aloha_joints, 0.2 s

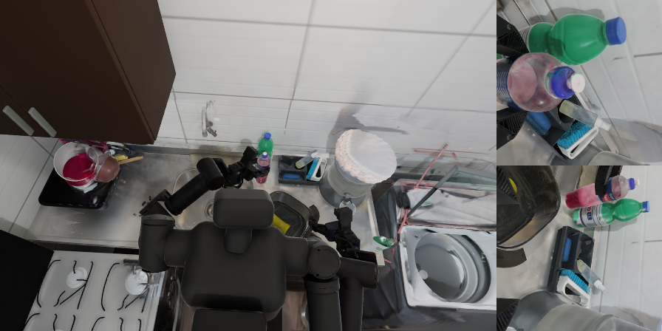R joints 58 -7 -45 -159 -27 42 33, 267 -326 371, 78 23 -58, 27 -96 -2, 103. L joints -33 23 -44 -112 52 57 21, 505 -75 325, 60 -55 -59, -67 -74 1, 63. Camera -188 -29 1452, 52 2 -85, 7 -100 2
[-0.580, 0.403, -0.768, -1.962, 0.901, 1.003, 0.359, 0.61, 1.019, -0.124, -0.793, -2.771, -0.477, 0.739, 0.575, 1.00]

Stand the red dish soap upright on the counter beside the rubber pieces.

[-0.576, 0.529, -0.682, -2.085, 0.988, 1.061, 0.323, 0.21, 1.019, -0.124, -0.793, -2.771, -0.477, 0.739, 0.575, 1.00]
